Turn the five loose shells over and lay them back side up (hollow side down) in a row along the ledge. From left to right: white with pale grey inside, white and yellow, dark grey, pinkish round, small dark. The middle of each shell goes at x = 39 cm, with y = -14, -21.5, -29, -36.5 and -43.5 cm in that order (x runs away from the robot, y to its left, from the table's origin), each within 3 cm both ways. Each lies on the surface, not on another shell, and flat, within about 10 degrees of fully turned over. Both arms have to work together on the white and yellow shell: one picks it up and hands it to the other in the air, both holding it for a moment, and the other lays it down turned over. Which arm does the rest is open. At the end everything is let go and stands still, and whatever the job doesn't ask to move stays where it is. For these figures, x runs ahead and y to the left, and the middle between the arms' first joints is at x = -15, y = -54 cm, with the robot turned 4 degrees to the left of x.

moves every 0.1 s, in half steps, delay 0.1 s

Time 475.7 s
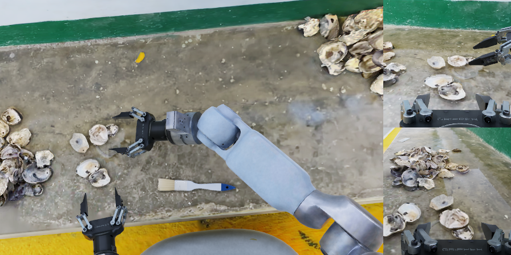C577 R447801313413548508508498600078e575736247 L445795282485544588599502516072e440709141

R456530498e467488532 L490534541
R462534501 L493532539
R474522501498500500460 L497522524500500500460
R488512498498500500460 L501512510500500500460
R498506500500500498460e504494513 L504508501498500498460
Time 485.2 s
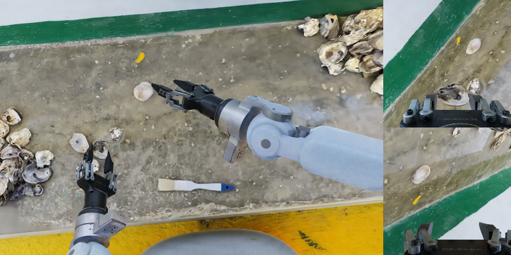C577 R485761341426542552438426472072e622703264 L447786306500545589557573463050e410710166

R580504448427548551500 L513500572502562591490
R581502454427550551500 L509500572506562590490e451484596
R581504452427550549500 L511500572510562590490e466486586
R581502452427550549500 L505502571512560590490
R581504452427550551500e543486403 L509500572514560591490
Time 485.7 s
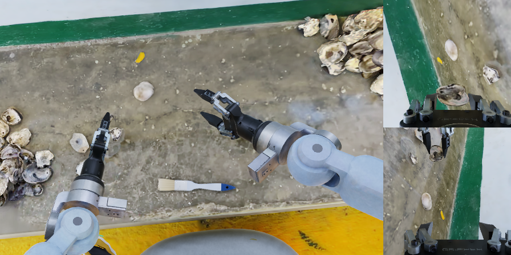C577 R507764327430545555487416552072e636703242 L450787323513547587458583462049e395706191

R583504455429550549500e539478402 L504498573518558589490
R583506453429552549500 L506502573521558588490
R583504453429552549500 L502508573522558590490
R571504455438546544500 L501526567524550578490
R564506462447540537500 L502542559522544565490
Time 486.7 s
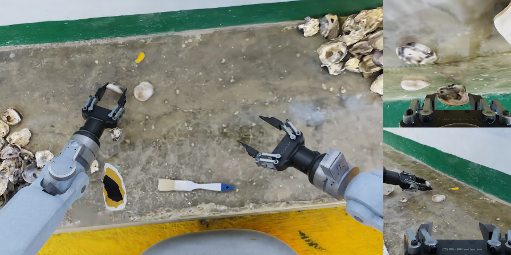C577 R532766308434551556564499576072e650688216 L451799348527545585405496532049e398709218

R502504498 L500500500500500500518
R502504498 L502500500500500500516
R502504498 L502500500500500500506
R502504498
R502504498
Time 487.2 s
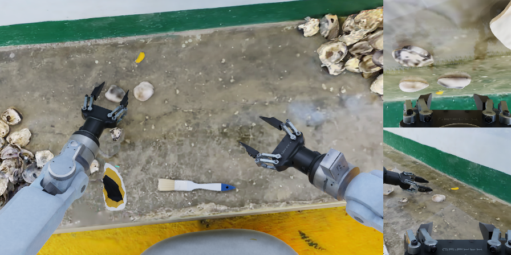C577 R532766308434551556564499576072e650688216 L451799348527545585405496532066e398710218

R502502498
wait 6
L500486500
L500472500
R486508500500496500486 L493454493496488485500
R471514502500492500486 L490446485490476468500
R424534508502478500490 L491466464484458441500
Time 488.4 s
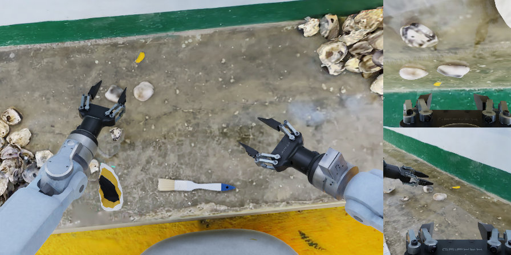C577 R530767307434551554563499578065e648691218 L449793347524545586403504525067e396708215

R385554513502468500500 L486488454478442420500
R366564520502464502500 L483502443479438414500
R362568524502462502500e393612573 L481498445484436411500
R361574526500462502500e382598581 L481498445488436410500
R362574524500464502500 L479498447490434410500
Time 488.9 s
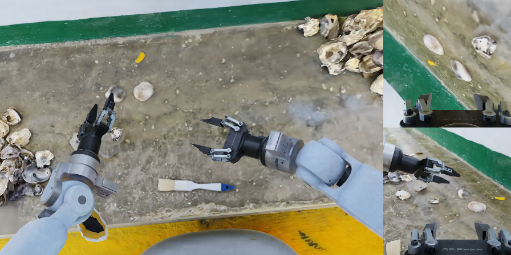C577 R499781309419549531535499594059e628716231 L445791334511547588435570470067e398710199

R364576524500464500500 L479498447494434408500e562544401
R364576522500462500500 L479496447500432409500e581550392
R390566524500468498500 L471500444502430409500
R416558521500476498500e386510565 L469498445504432410500
R460536515500488498500e435504532 L471498446510432411500
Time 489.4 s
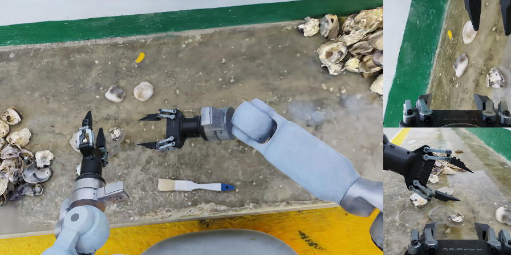C577 R465796313412547503503499600059e597728254 L442791322496547588534584457067e416720176

R489518509 L469496447514428413500e645532414
R503508506 L469500445516428411500e649524427
L467496447522428412500
R496498497 L468502451520438426500
R494496497 L474508456519446436500e574496476
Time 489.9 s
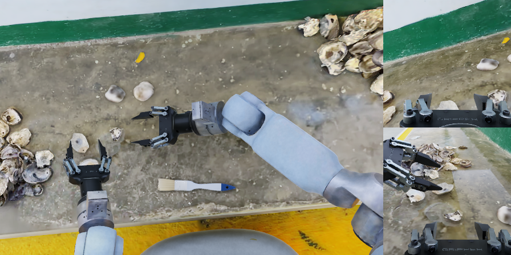C577 R462800314412548501501499600059e590728257 L435789310478545587596526511067e449727158

R494498497 L481516475513466463500e513496492
R496498497 L493526489504488488500
R496498497 L502526498
R496500499e505492511 L500514500e457498508
Re505492511 L502506502e457498506
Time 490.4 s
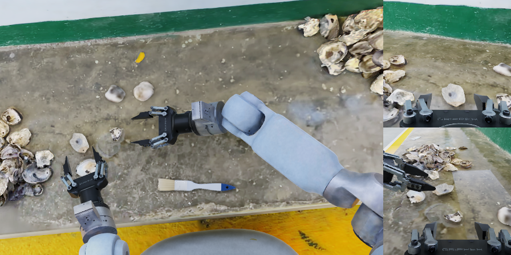C577 R461800314412548500500500600059e590728257 L431793305470545584594501533067e456727156

L504502503
L504500503
hold
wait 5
R494502497 L499504504
R488506496 L497508510
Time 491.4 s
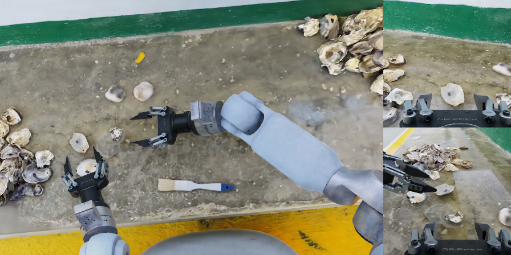C577 R461800314412548500500499600059e589727259 L432793306470544585595502532067e451727157

R471518494 L491520523e464510529
R455528492 L487528537e454516542
R454530494 L486530541
R460530499 L489530537
R476522501500500498460 L493520523500500500460
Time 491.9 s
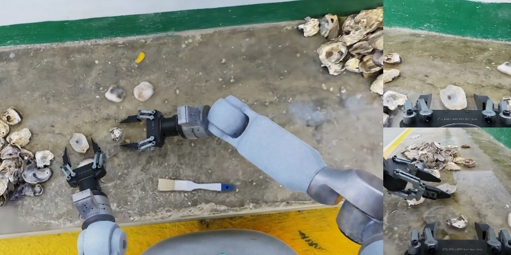C577 R453805313412548500500499600059e582728260 L429799313470544585595502532067e445730164

R488512498500500498460 L496510512500500500460e476502517
R498504502500500500460 L501506504500500498460e475498509
R498504498500500500466e501494508 L502502502500500500460
R500504498500500500466e503494508 L502502498500500500460
R503504496500498498466 L502502498500500500460
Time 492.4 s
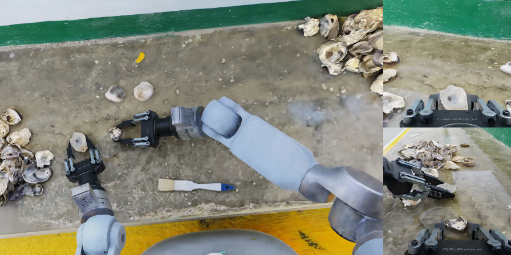C577 R450807313412547501500499600035e579728261 L428801315470544585595502533041e442731168

R502504498
R502504498
R503504496
R503504496
R503504496
R503504496
R503504496
R501504496
R500504498
R500504498
R500504498
R500504498
R500504498
hold
R500484498 L500482500
R502464498 L500462500
R505422507518496502490 L492416515496510516490
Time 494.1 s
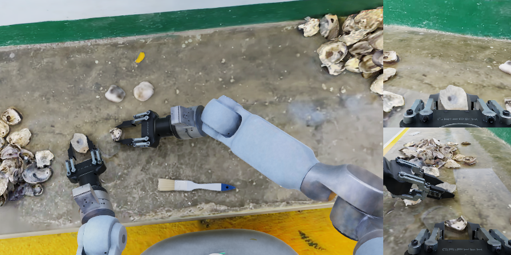C577 R452806313413549500500499600035e581727262 L429800314470545584595502532041e440730168

R504388515534490505490 L484382528492520531490
R513410524560480504490 L479386552488538557490
R520446531582472503490 L477416566480552576490
R533482527587472496490 L474454573477556584490
R534488531588472494490 L474474577478556586490
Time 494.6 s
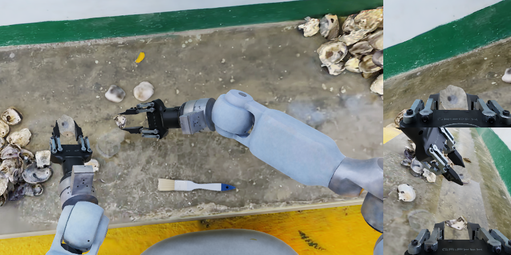C577 R458791322413547511485451586035e594722264 L425781323475546586587549499041e420722174

R531486528588470492490 L472496571478556588490
R534488533588472488490e532484502 L472494571480556590490
R532488531587472483490e530486500 L470496571480554590490
R531488528585472481490 L470494573482552590490
R532490529586472477490 L469492564484550591490
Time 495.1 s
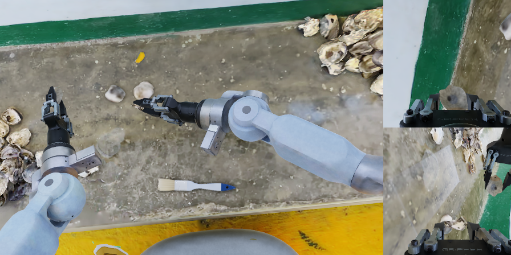C577 R467788335414544527459410516035e603716266 L418781339483546587512589456041e396708199

R534490533584472473490 L472494557484550591490e475460565
R532490531583472469490 L481494538482548592490e484468546
R530488530583474469490e518476513 L487494518482542590490
R531494528581474464490e515478510 L495500507484542589490
R535504527578474460490 L499506504484544589490
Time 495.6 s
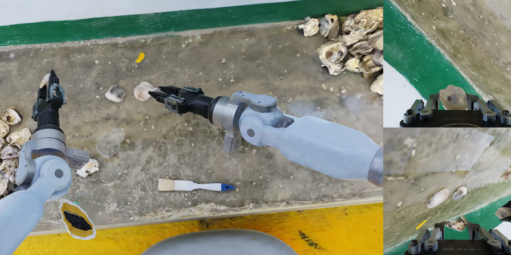C577 R476784344419541541442445440035e608709271 L412781348482546587425552458041e390698214

R529520526568478463490 L496536501483536578490
R527540526559482466490 L496560503487530569490e519526523
R515556512533488478490 L500578502491518539490e530546516
R503556504511496491490 L494586499496506514490
R498538502 L492554503
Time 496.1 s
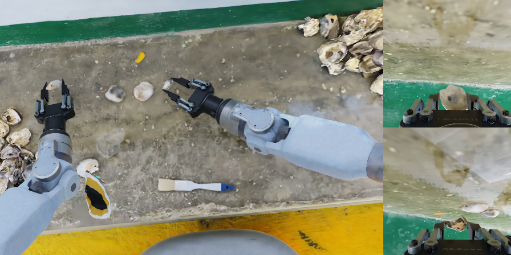C577 R482791349423541549446499416035e606707274 L412794348481545587402498480041e392701220

R497524494 L492530499
R496506497500498500521 L496506503500498500520
R493500495500498502521 L500500502500500500520
R493498495500498502518 L500500502500500500517
R491500495498498500506 L498498502500500500506
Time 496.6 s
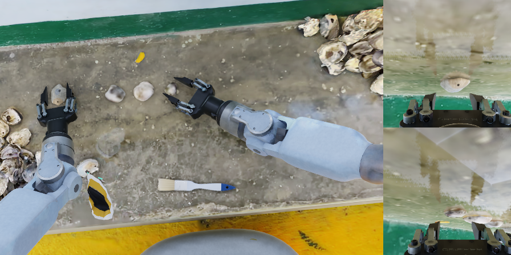C577 R483795349423541550446500416052e604709273 L411800348480545587402496480056e395705222

R493498495 L500496502
R490496497 L501496504
R492494497 L499496504
R492496497 L500496502
R492496497 L500496502
R492496497 L499496504
R492496497 L499496504
R492496497 L499496504
R494496497 L502494502
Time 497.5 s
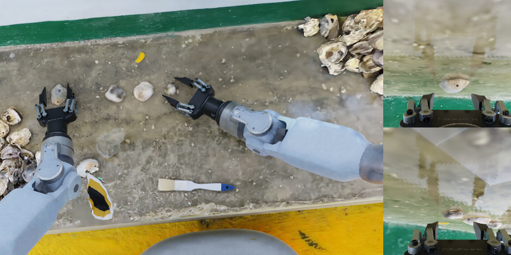C577 R482796349423542549446500416055e604709274 L410800348480545587402496480059e395705222

R496496499 L502494502
L499496504
L497496504
L497496504
L497496504
L500496502
L500496502
L499496504
L499496504
L500496502
L500496502
L499496504
L499496504
L500496502
L500496502
L499496504
L499496504
L500496502
L500496502
L500496502
R500486500 L499476504
R500470500 L500458502
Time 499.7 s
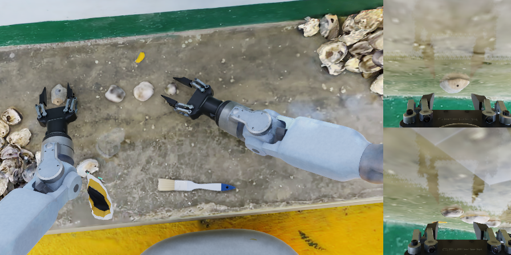C577 R481795348423542548447499415055e604709274 L411800348480545587402496480059e394703221

R495452493487504508500 L502416500504496484500
R486444482474508517500 L507384495508494467500
R465462461448512527513 L516366486512490439518
R453486445426518537513 L524370475513486417518
R449500441419520536509 L524370471510484413512e465422429
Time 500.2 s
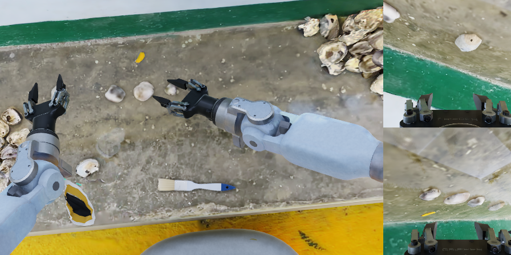C577 R477786344420543542443466425062e608707273 L412778345490546588409530473069e385690213

R448504437417520531500 L522374471506484412500e470416435
R449498443418524525500e478544469 L522410471502484409500
R451504443414524521500e474546466 L520448468498484411500
R448502439415526519500 L519482466490484412500
R453504445415528515500 L516492468488484412500
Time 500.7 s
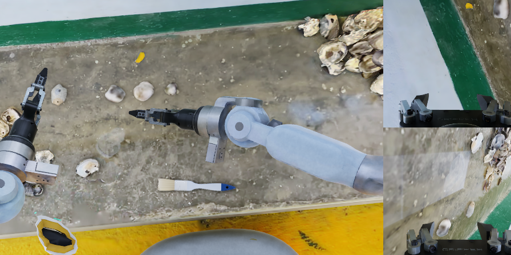C577 R464789329415548523449415489067e602717266 L420756337514544588469587461076e379672200

R453506441414526509500 L512496469483484413500
R453506443415526505500 L510502469477484414500
R451504443415530501500 L510498471473484416500
R453508441414530495500e441538470 L510500469469484415500
R452508439416530491500e435536471 L510498469467484417500
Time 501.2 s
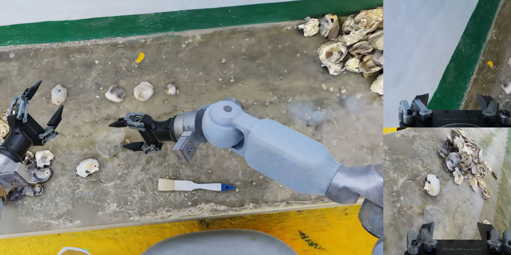C577 R452792311416554504462436566067e590725261 L427755328537541584548568445076e378665198

R451508443417534489500 L510498469462486420500
R459522446427530488500 L510500469458486422500
R464530453437524488500 L510498469456484423500
R484532472463514489500 L512500469452486425500
R495524489485506494500e493496509 L512500467447486428500
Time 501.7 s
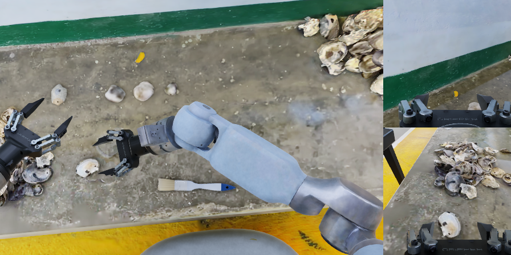C577 R441796295420559488480494598067e575731256 L431753320555536575582491444076e378662198

R504518497494502497500e508490515 L510498471443486430500
R508514499 L514496472441486432500e501514494
R508510499 L509496479447488444500
R506508499 L509498479454490453500
R506506499 L501498490473494474500
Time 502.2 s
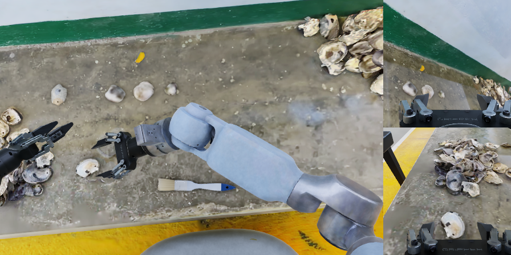C577 R440798294421559487482498598067e574731258 L434752313568535564560423479076e378663197

R506506499e512490518 L500496500493498493500
R504506499e512490518 L499494504
R504506501 L502496502
R502504498
R502504498
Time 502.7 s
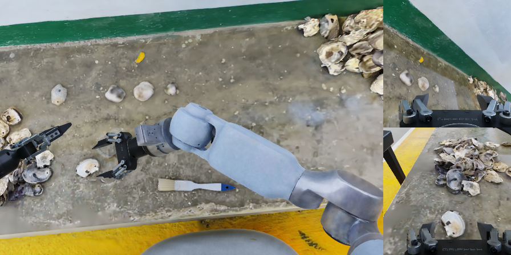C577 R441798294421560487482498598067e575729260 L434752312570535563554417486076e378664197

R502504498
R502504498
R502504498
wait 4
R496504497
R493508495
R475520489
R462532483
R460538483
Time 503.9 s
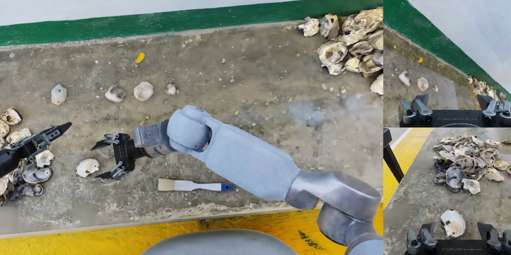C577 R438801293421560487482498598067e573729260 L434752312570535563554417486076e378664197

R465538489e462494511
R478524495500500500460e480490515
R492512499500500498460
R496502501500500498460
R496502499500500500460
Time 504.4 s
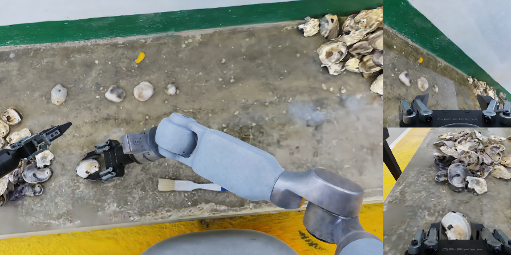C577 R432807291421560487482498598045e566729261 L434752312570535563554417486076e378664197

R498502500500500500460
R500502500500500500460
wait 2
R500490498
R500480500
R501442508514490504490
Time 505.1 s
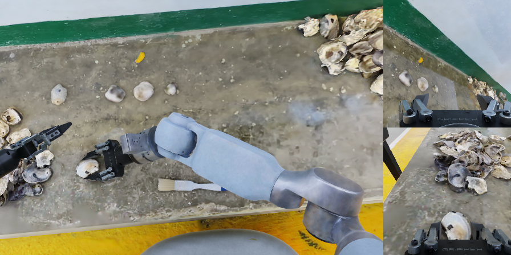C577 R432807291421560487482499598045e567728262 L434752312570535563554417486076e378664197

R504410517529482510490
R510392532554466517490
R515396536574454522490e559450560
R522428545582452523490
R524460544586452522490
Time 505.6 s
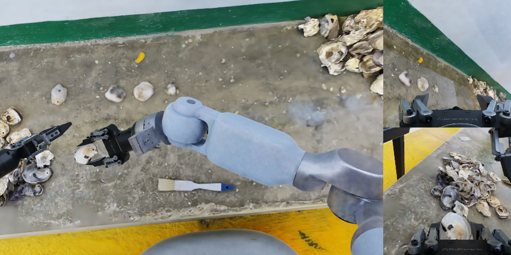C577 R435786301417554491461454580045e577721270 L434752312570535563554417486076e378664197

R527490540584456517490
R525496542584458517490
R524498544585458515490
R528502546587460514490
R528500548589462512490 L505508505
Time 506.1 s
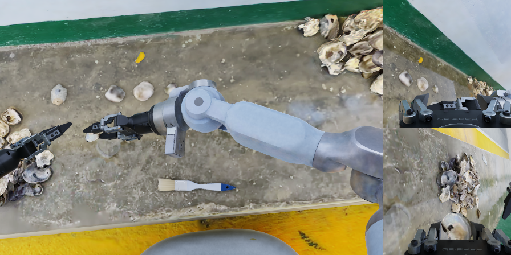C577 R439779315410544496456410501045e585712278 L434752312570535563554417486076e378665197

R528504546589464510490 L513516510
R526500548589466510490e510478513 L529536524498498500500
R528502548592468508490e509482511 L540550536
R528502548590470506490 L549554543498498498500
R528502546590472504490 L547556545
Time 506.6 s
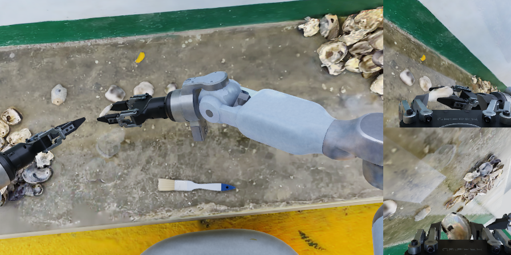C577 R444775326407536501477444421045e587706283 L440760318569536562555417488076e381677198

R521500539572478504490 L540546536498498500500
R519502527554484501490 L529536526
R508500515528492502490 L514520514
R501498506506498501490 L505510505
L498504500
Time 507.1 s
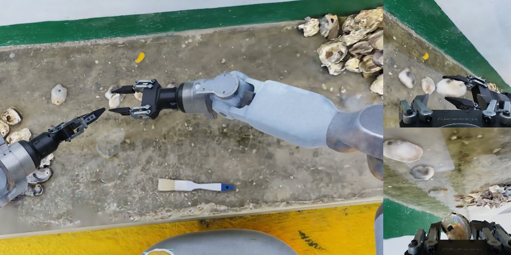C577 R448774331406533504492488401045e588702286 L448769325569537563555417489076e385691201

R496496499
R496496499 L500504498
R496496499 L500504498
R494496499 L500504498
R494496499 L502504498
R496498499 L502504498
hold
hold
R496496497
R496496497
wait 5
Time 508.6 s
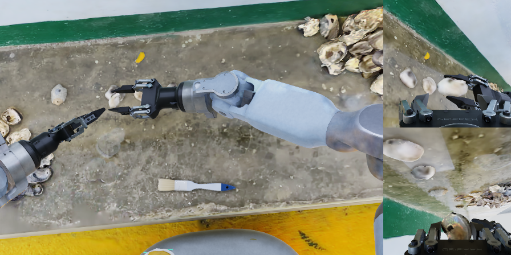C577 R448774331406533504492488401045e587702286 L448769324568537563555417489076e386692202

hold
L503502504502502500500
L509504509506504499500
L525512526506504497500
L535520537506502499500
L543518540
L537518539
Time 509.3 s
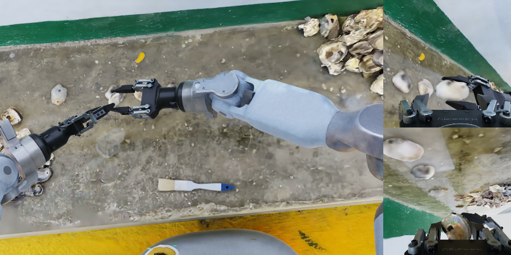C577 R448774331406533504492489401045e587702286 L454773329571534562554417484076e389698205

L523510525500500500460
L511506512500500500460
L499502504500500500460
L502500502500500498460e497494510
L502498502502500498460e495492507
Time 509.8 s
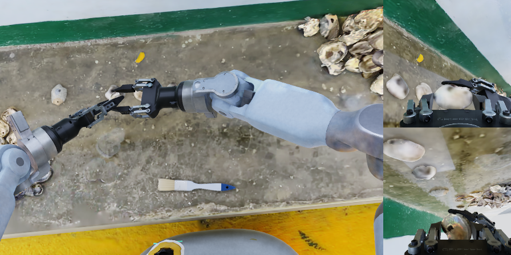C577 R448774332406533504492489401045e587702286 L458775334571534562554417484060e392703209

L502498500502500500460
hold
hold
hold
hold
R500500498500500500516
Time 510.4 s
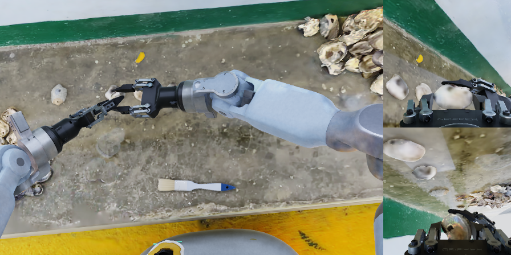C577 R448774332406533504492489401045e587702286 L458775334571533563554417483060e391702209

R500500498500500500516
R498500498500500500513
R503504504
R503504506
R503504506
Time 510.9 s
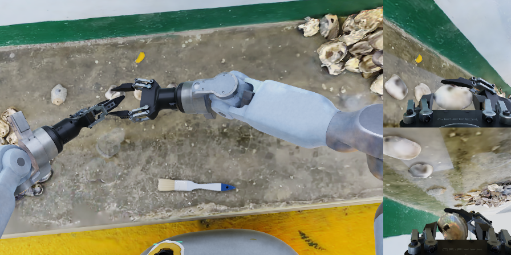C577 R447773330405532503493488401059e588701286 L459775334571533563554417483060e391702209

R505506509
R515502508
R526498505
R560486506
R586474503
R588474504 L485500508508506515490
R575476498 L474500515516514530490
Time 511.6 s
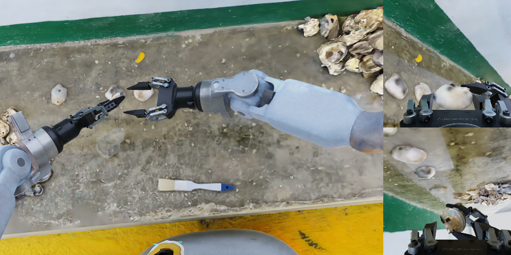C577 R462769330405532504492488401059e601697284 L458776334570535562557420481060e391701211

R577474496502500498540 L450496530531530557490
R591472500502502498540 L432498537540542576490
R596470503500502498533 L423512548544550581490
R593470498500502500514 L427534547540556578490
R591470502500502500505e568476459 L443570537528546560490
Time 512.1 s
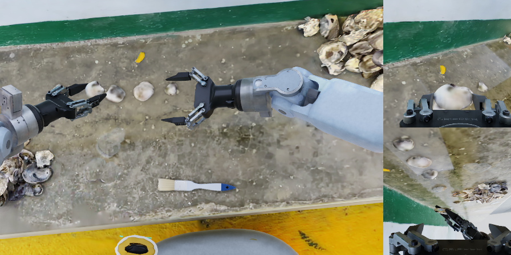C577 R481762328405533503493489401101e617690279 L444780340563557552574473439060e389696219

R589472500e564476456 L456592530520536543490
R564478505 L476598511507520523490
R542490504 L485582504499504506490
R517494506 L492550499
R511500512 L494524497e510516499
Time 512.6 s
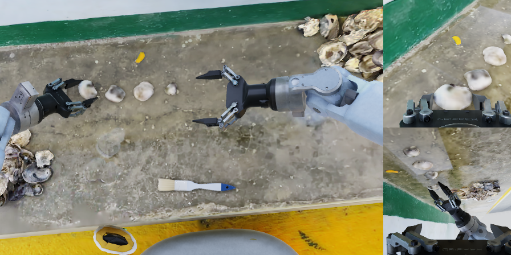C577 R496756327405532503493488401103e628685272 L437800344558567547562500422060e395701231

R507500511 L498506498500500502517
R507500511 L500502498500500500517
R507500511 L500500498500500500514
R507502511 L500500500500500500505
R507502511
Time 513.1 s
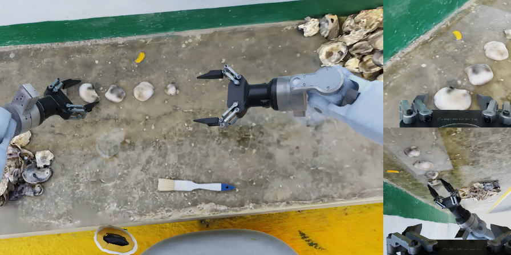C577 R496756327405532503493488401103e628684271 L437802344557567547563501422075e396703231

R505502509
R505502509
R505502509
R505502509
R505502509
R505502507
R503502504
R501502504
R502500502
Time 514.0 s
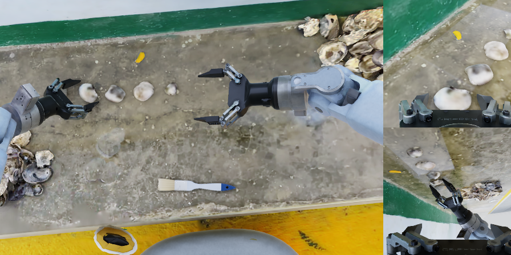C577 R497756328406533504492488401103e629684271 L437802344557567547563501422076e396703230

hold
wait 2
L498486498
L497472494
L478434455
L463404416
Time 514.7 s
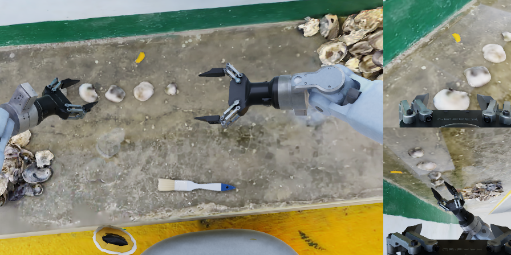C577 R497756328406533504492489401103e629684271 L436797342558567547563500422076e394699227

L447412382500500502527
L452432364500502500527
L462472380500504500519
L470496409500502500506
L490504452
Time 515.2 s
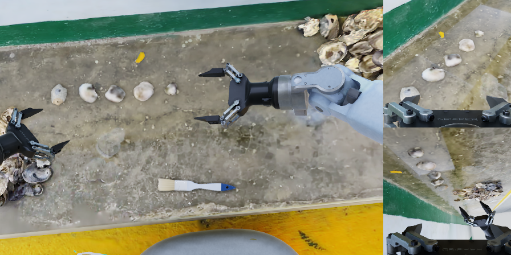C577 R497756328406533504492489401103e629684271 L423781315557567547563502422102e380677206

L496506481
hold
hold
hold
hold
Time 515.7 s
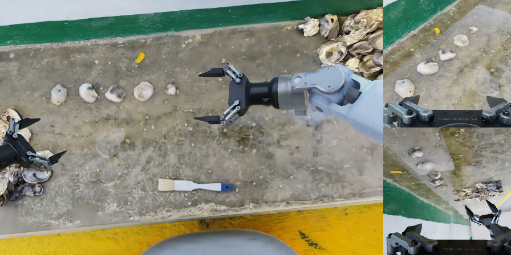C577 R497756328406533504492489401103e629684271 L422782311557567547563501422102e380674204

hold
hold
hold
hold
hold
